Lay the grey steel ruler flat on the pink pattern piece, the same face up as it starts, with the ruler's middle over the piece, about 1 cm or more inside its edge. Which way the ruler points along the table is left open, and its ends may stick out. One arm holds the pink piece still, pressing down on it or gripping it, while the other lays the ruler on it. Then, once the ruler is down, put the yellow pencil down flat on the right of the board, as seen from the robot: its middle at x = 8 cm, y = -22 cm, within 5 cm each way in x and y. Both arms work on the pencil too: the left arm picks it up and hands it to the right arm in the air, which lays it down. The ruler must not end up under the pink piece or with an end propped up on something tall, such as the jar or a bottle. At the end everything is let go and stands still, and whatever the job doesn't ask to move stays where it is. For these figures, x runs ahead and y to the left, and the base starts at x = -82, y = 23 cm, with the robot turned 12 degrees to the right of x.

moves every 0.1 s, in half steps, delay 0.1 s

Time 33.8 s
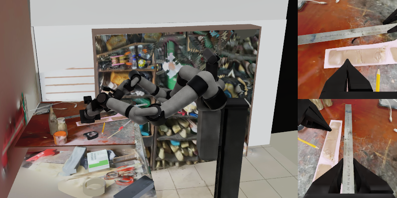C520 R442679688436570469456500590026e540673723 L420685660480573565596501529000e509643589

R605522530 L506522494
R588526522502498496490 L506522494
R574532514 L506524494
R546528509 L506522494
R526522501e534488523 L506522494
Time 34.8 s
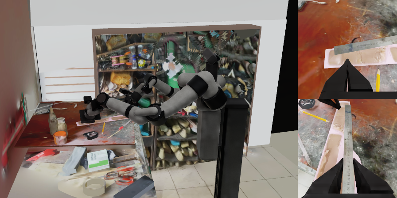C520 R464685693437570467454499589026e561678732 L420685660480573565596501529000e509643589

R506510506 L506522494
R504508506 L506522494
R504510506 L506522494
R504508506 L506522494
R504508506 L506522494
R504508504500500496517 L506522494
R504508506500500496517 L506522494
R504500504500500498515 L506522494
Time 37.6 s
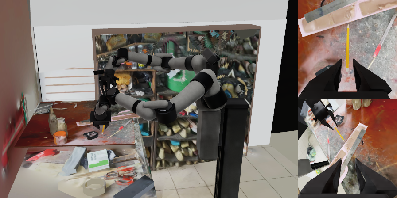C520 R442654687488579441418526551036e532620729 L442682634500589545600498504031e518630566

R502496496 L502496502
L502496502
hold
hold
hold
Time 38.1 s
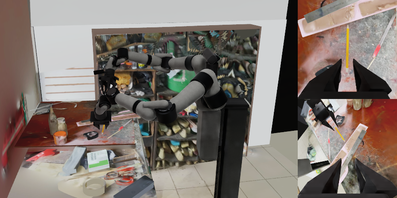C520 R442654687488579440418526551036e532619729 L442682634500589545600498504031e518630566

hold
L500502500502502500500
L502508500502504502500
L502514498
L502518498502502502500
L500518500
L500520498
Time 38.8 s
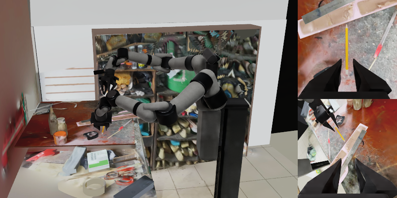C520 R442654687488579440418526551036e532619729 L442684635500588547600500501031e519632565

L500518498
L500518498
L498518498
L500518498
L500518496498498498468
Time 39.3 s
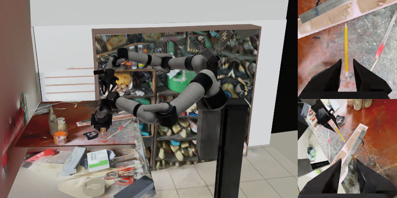C520 R442654687489579440418526550036e532619729 L442685635499588548600500501031e519633564

L500516496498498498468
L500516494498498498482
L502514494498498498495e500508502
L502510494498498498495
L502512494498498498495
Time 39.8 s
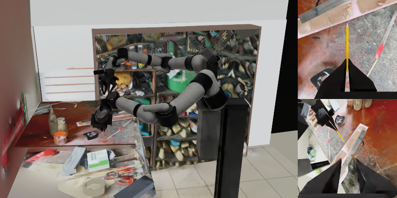C520 R442654686489579440418526550036e532619729 L443685635500588548600500501005e519633564

L502512494
L502512494
L502512494
L502512494
L500500500500500500495
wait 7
L500492500
L500484500
L492464512502506510495
L488448524504512518495
L479436544509522534495
L471436557511528544495
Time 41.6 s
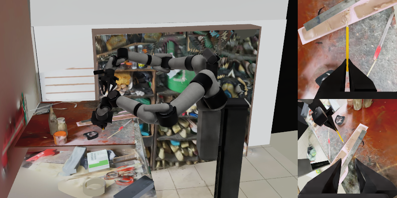C520 R442654687489579440418526550036e532619729 L442681638496587550600508495005e519633564

L471444563513530546495
L473450565513530546495
L477452570513532546495
L477446574513532546495
L477446570513530544495
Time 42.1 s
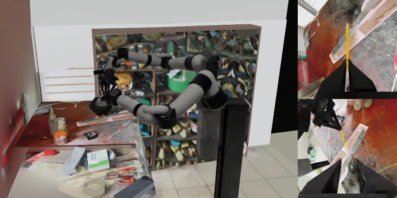C520 R442654687489579440418526550036e532619729 L435669653477576561584547472005e518636566

L477452564513528542495
L485462548511522530495
L491472534506514518495
L494480518504506510495
L496484510502502506495
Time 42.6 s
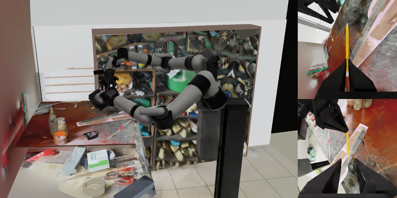C520 R442654687489579440418526550036e532619729 L431662663472565571563568463005e515639571

L498486508
L500486508
L500486508
L500486506
L500488506
L500492504
L500494502
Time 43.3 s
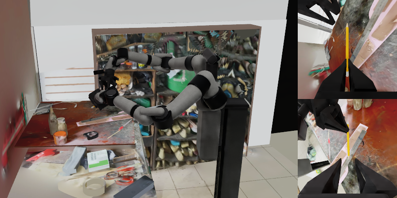C520 R442654687489579440418526550036e532619729 L430661664471563572562570463005e515639571

L500494500
L500496500
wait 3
R496506492
R492512486
R487526470498500500500
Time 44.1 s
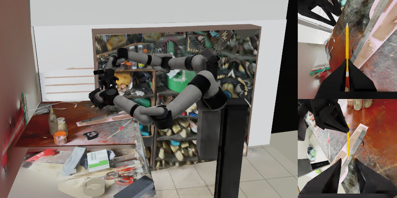C520 R442654686489579440417526550036e531620728 L430661665471563572561570463005e515639571

R481538464
R485542468
R487534474498500500500
R492522486
R494514492
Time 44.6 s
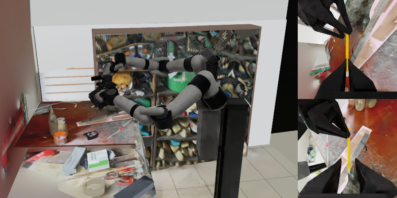C520 R440661678490579439417527549036e528624726 L430660665471563572561570463005e515639571

R494506496
R494502498
R496502500500502502464
R496502502500502502464
R496502502500502502479
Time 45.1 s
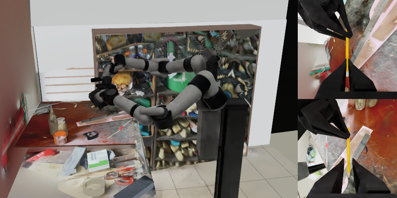C520 R439662678489579439417527549013e527625725 L430661665471563572561570463005e515639571

R496502502500502502496
R496500502
hold
hold
hold
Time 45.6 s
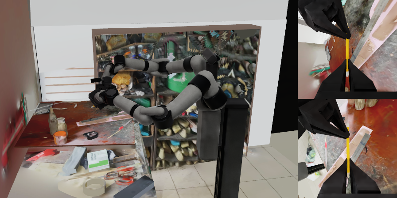C520 R439663677489579439417526549005e527626725 L430661664471563572561570463005e515639571

hold
hold
L500498500500500500540
L500498500500500500540
L500498500500500498531
L500498500500500500510
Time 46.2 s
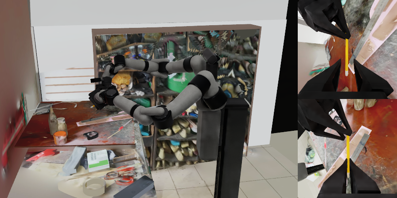C520 R439663678488579439417525550005e527626726 L430661664470563572561570463038e515639571

R500502512 L502492494
R498506524502502502496 L504488490
R493518554504506504496 L508478476
R490528580506508508496 L509470462
R486536598510510510496 L511466454
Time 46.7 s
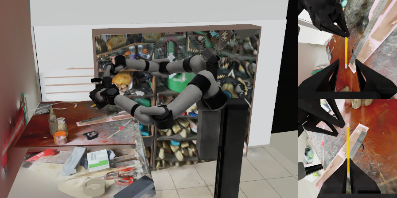C520 R438664683485579440417523551005e529627727 L432658663471562573560571464044e516638569

R484540608512512510496 L511468454
R484538606510510512496 L507478466
R484538608510510512496 L504486476
R486540610510512510496 L504494488
R486540606510512510496 L500498492
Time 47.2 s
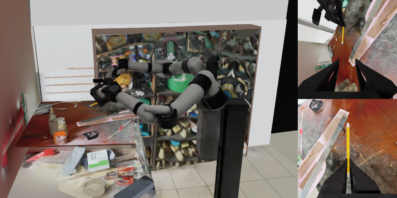C520 R433673708472581448420511559005e535630733 L434652656470562572560571464044e519635563

R488538598510510510496 L498498494
R490538592510510508496 L498498496
R493532566506506506496 L500498496
R495528542504504504496 L500498496
R498522518 L498498496
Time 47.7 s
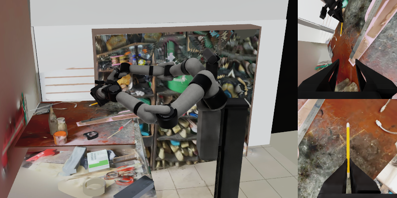C520 R430682729463581455424501565005e537633735 L434652655471563572560571463044e519635563

R498518508
R498512500
R498508500
R498504500
hold
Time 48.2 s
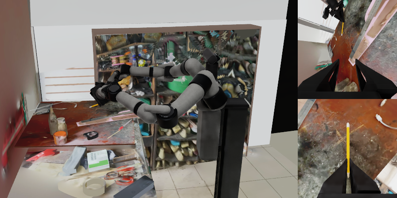C520 R430685730462581456425500566005e537635735 L434651655470563572561571463044e519634563

hold
hold
hold
R500500500500500500540
R500500500500500500540
R500494500500500500531
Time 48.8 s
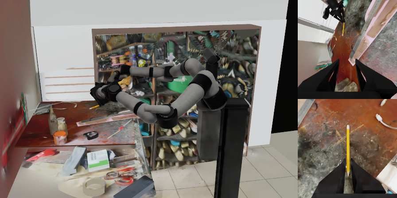C520 R430685730462581456425500566024e537635735 L434651655470563572561571463044e519634563

R500488500500500500511
R500466500
R502448500
R502424500
R502412502
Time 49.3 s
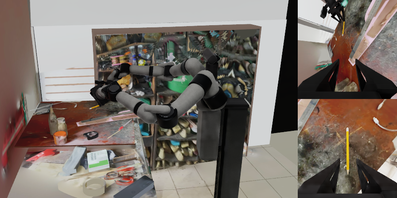C520 R430680731462581456425500566043e536633735 L434651655470563572561571463044e519634563

R502424500
R502440500
R506470502
R506486502
R506496502
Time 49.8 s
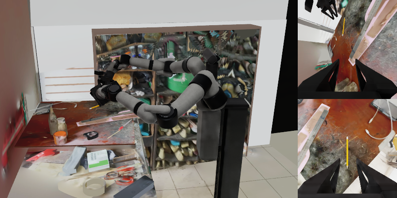C520 R429667730461581456425499566043e536627734 L434651655470563572561571463044e519634563

R506496502
R506496500
R506498500
R504498502
hold
hold
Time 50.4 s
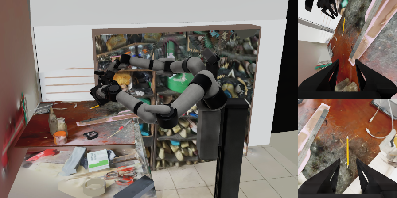C520 R430667730462581456425500566043e536627735 L434651655470563572561571463044e519634563

hold
hold
hold
hold
hold
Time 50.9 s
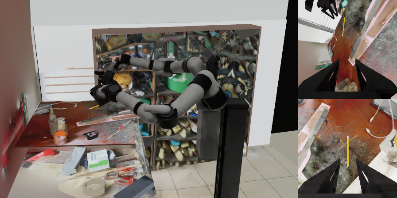C520 R430667730462581456425500566043e536627735 L434651655470563572561571463044e519634563

hold
hold
hold
hold
hold
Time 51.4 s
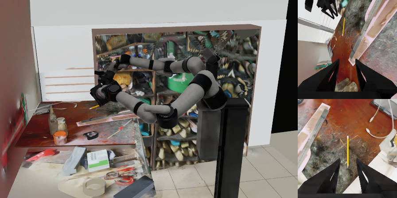C520 R430667730462581456425500566043e536627735 L434651655470563572561571463044e519634563

hold
hold
hold
hold
hold
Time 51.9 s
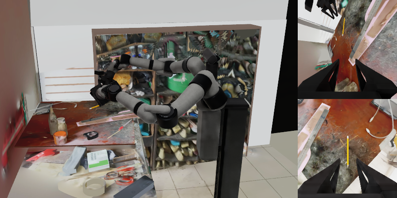C520 R430667730462581456425500566043e536627735 L434651655470563572561571463044e519634563

done
